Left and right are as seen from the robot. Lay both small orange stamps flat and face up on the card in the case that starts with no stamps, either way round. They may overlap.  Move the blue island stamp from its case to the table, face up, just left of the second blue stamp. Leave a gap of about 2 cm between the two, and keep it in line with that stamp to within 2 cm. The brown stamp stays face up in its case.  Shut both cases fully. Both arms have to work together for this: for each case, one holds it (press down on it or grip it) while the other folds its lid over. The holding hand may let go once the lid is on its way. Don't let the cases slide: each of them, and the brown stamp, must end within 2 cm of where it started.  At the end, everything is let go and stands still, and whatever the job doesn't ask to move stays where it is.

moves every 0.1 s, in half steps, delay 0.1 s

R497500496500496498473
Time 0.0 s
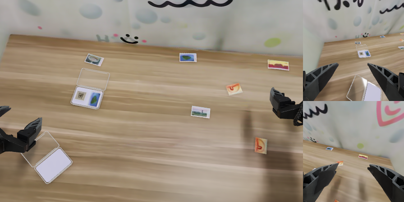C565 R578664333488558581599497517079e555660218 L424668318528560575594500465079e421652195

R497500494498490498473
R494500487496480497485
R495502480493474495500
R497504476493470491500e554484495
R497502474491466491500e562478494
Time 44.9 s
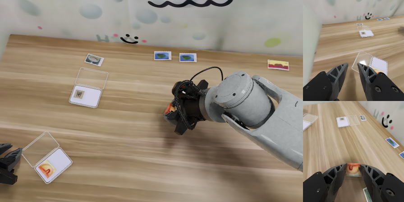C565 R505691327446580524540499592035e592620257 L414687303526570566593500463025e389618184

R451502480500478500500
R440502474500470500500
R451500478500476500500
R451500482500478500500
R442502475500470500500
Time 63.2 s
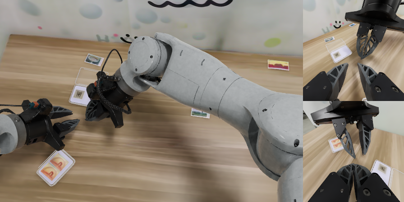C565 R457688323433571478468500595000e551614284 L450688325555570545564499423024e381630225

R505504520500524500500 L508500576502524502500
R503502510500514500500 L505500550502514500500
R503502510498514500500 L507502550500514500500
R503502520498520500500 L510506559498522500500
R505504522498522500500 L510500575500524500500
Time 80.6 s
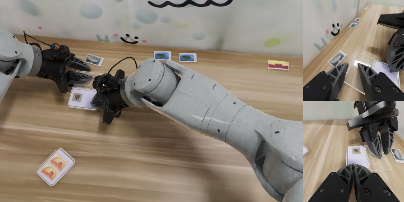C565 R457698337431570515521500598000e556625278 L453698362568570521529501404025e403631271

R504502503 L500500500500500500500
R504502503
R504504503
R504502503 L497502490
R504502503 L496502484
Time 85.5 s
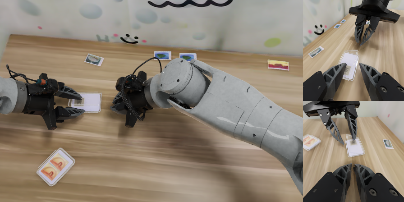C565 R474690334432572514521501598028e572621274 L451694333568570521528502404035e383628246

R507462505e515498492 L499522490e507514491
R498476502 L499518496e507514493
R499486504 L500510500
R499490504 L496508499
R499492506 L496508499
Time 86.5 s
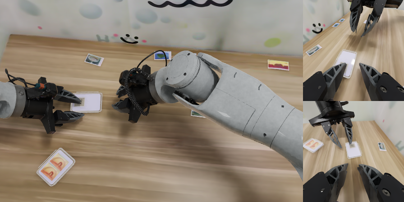C565 R474687334431571515522500598029e574620273 L450689332568570521528501404034e382627244

L492468497
L491472495
L492474497
L494480497
L494482499
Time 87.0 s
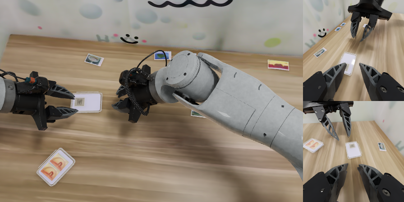C565 R474687334431571515522500598029e574620273 L448684331568570521528502404034e379624243

L496486499
L498486498
L498486498
L496486499
L496488499
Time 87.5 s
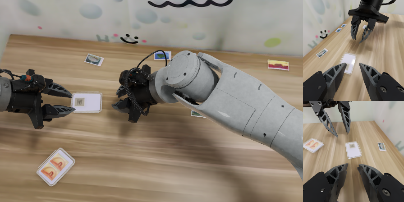C565 R474687334431571515522500598029e574620273 L447681331568570521528502404034e378622243

L498492498
L500496498
hold
hold
L500496500
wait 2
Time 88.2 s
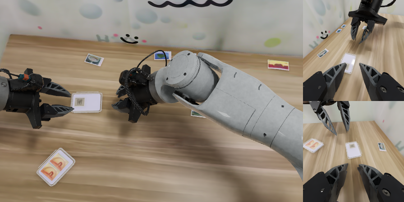C565 R474687334431571515522500598029e574620273 L447680331568570521529502404034e378622242

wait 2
L505512493
L510524487
L519544473
L525558464
L522550467
L517546476
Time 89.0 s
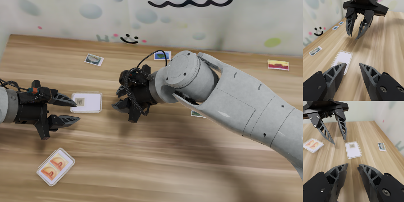C565 R474687334431571515522500598029e574620273 L451690325568570522529502404034e379624240

L514550482
L509544489
L502530502
L500514512
L500506516
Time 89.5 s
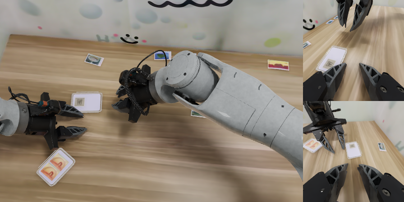C565 R474687334431571515522500598029e574620273 L452698324568570521529501404034e381627240

L500502518
L500502516
L500500514
L500500514
L501500510
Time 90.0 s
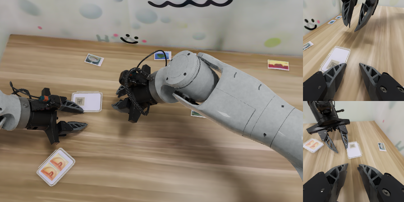C565 R474687334431571515522500598029e574620273 L452698328568570521528501404034e382628241

L501500504
L497486492
L494472485
L488450485
L482436488e477470481
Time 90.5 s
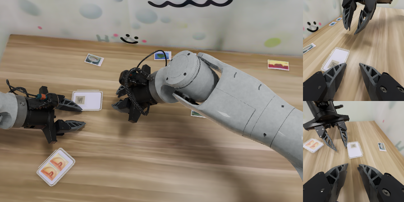C565 R474687334431571515522500598029e574620273 L450690325568570521529501404034e380625240

L485444494e484476484
L490460497
L496482497
L498494498
hold
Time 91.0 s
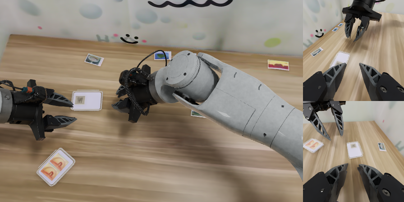C565 R474687334431571515522500598029e574620273 L448683325568570521528501404034e377621238

hold
hold
hold
hold
hold
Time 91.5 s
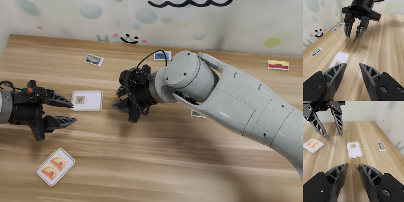C565 R474687334431571515522500598029e574620273 L448683325568570521528501404034e377621238

hold
hold
hold
hold
hold
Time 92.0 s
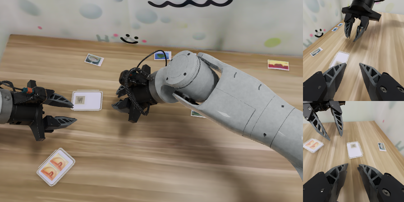C565 R474687334431571515522500598029e574620273 L448683325568570521528501404034e377621238

hold
hold
hold
hold
hold
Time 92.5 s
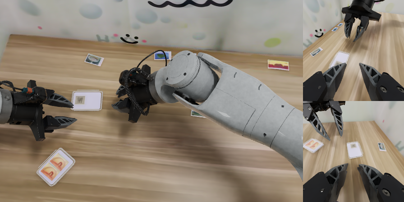C565 R474687334431571515522500598029e574620273 L448683325568570521528501404034e377621238

done
